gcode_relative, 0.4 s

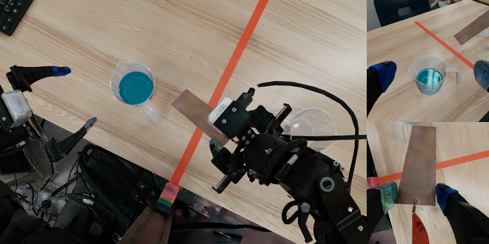R 223 -37 202, 13 53 -84, 97 -25 0, 43. L 169 210 202, 81 -54 -23, -56 -83 -3, 92. Camera 154 5 752, 10 5 -99, 45 -89 0

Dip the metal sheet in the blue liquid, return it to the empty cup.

T1 G91 G1 X0.5 Y-46.0 Z5.2 A-2.1 B0.7 C-7.2 S0.0
